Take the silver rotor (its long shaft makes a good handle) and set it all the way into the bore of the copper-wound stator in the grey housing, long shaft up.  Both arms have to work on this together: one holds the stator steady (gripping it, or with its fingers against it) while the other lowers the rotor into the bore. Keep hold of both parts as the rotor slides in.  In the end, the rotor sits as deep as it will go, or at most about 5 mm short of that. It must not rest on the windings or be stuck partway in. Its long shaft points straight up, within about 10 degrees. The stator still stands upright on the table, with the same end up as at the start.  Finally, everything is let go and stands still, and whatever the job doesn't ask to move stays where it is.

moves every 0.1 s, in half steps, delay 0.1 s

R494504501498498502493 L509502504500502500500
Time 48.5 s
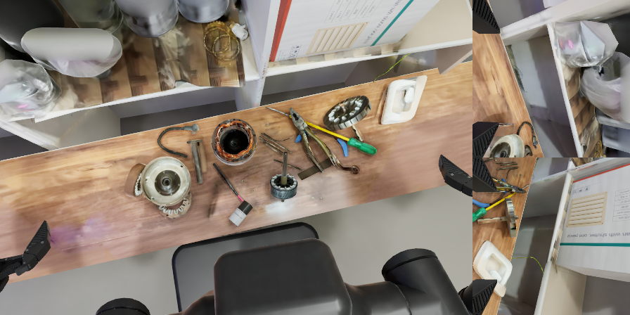C579 R613686302458556571586500551108e611702204 L392692266516559579598501480108e423695161

R487506502497496504493 L517506505500504500500
R473516503493490507487 L542514514500510500500
R462524505488486510489e526480492 L559520521498514500500
R448532509483480513486e533474496 L582528529498518500500
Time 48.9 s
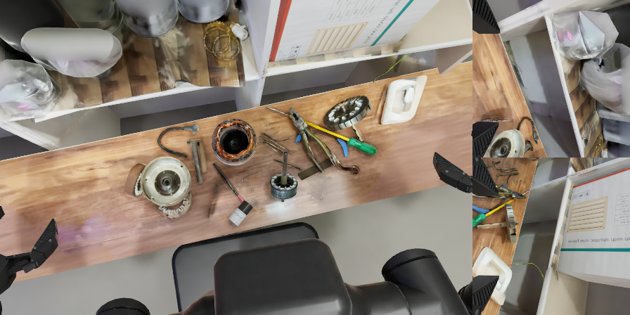C579 R609688302453557568584505554099e612702204 L397693268519559579597501475108e423696161

R444538506481478513490 L596532531498522502500
R439540510481476515486 L606534533498524502500
R437540509481476517490 L604534533496524499500
R434538506481476517486e529482517 L606534533496524499500
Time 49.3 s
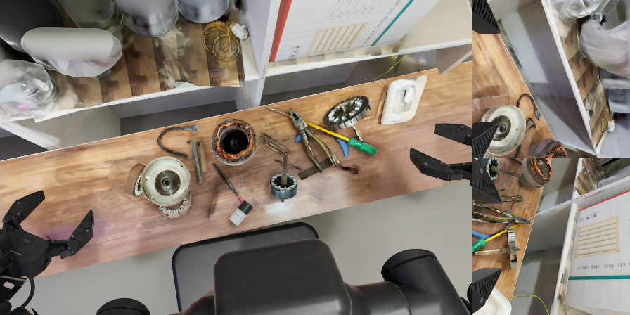C579 R596696304436559550572522566081e618697207 L418700275531560573592501460108e424697162

R432538504483476517490e527480517 L605532535498524502500
R437542499481478515487 L605532535498524502500
R436544497481478515491 L606532533498524500500
R432544494481476515486 L606532533498524500500e455496537
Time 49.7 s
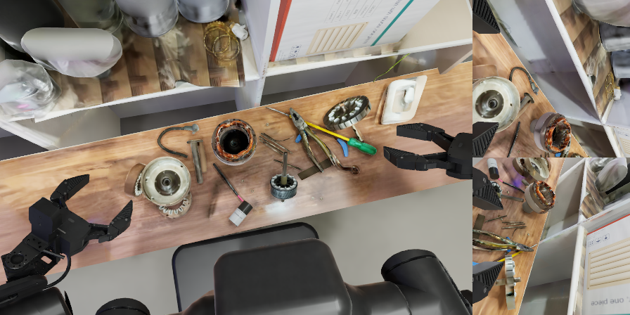C579 R584703304424556533559536572069e622695211 L436706282540562567585502448108e420698166

R430544492481476517490 L606532533498524500500e448496550
R427544489481476517486e514492527 L604532531496524501500
R428544485481476517490e513492529 L604532533496524499500
R432546482481476515486 L604530535498524500500
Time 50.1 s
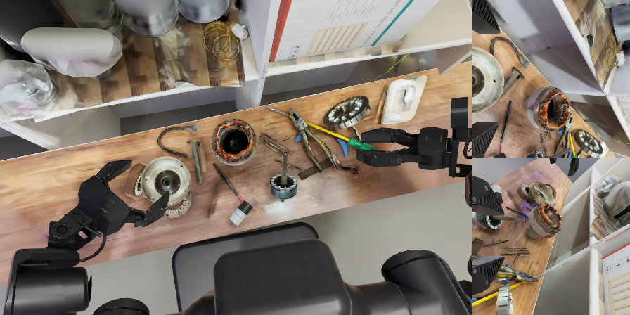C579 R570711303414550513541552575055e624695217 L456713288550563559576501435108e411698176

R428546481481476517490 L604534533498524500500
R424546480483476517493 L597542536498520500500
R424548482483478515500 L589550538498516500500
R430542483488484510500 L571554537498510500500e501512565
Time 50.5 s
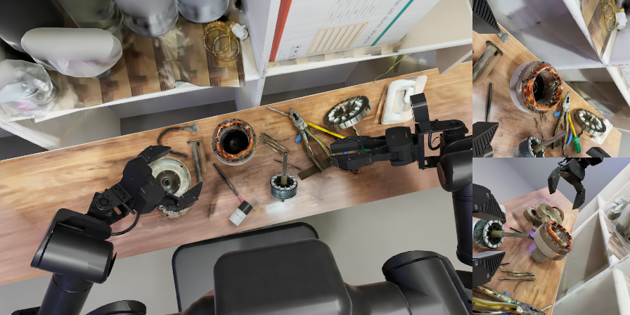C579 R553722298408539491521566572043e622697223 L478722297558564550565500424108e407701194

R435536486493490507500 L555554534e506512548
R447530491495496503500 L540548527
R457526492 L533538522
R472516495 L522524516
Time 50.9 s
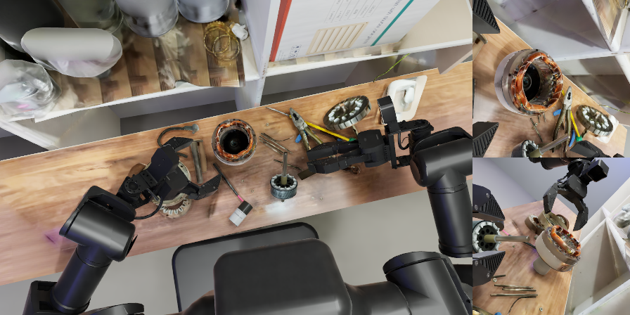C579 R543728297408536486516569570043e619700226 L486731303559564549564500423108e408704202

R480508496 L512516510
R490504498 L505506507
R496500499 L501502504
hold
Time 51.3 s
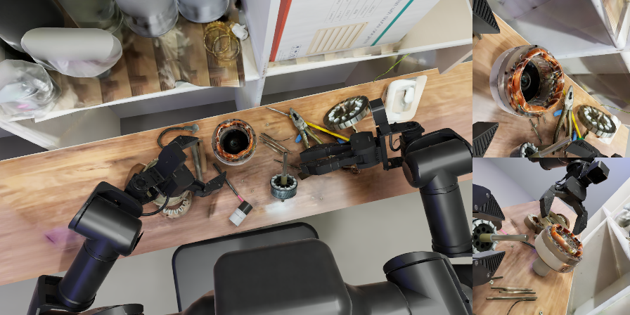C579 R541729296408536486516569570043e617701226 L488733304559564548563500423108e409705203

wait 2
R496502499 L503500505
R492504499 L507504505
R485508495 L515510507
R479512494 L521514510
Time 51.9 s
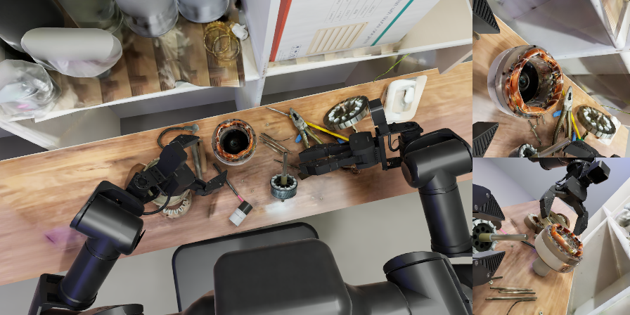C579 R540730296408536486516569570043e617702226 L489734304559564549564500423108e410705204

R475512493 L527516511
R472512495 L528520513
R472512495 L526522515
R473512493 L522522516
